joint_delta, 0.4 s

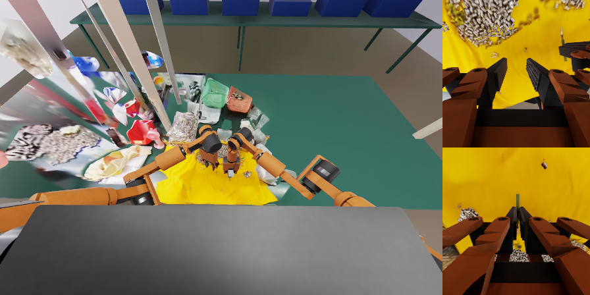R joints 142 -96 -145 -56 37 94 -133, 397 -50 47, 0 0 -100, 0 100 0, 4. L joints -114 -104 149 -75 -14 99 -34, 426 60 94, 0 0 -100, -45 -89 0, 34. Torso joints 66. Base. Camera 60 -1 878, 54 0 -84, 0 -100 0

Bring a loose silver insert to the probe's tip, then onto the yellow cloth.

R504465489563493461500496 L502537488434487537501501 B500500500
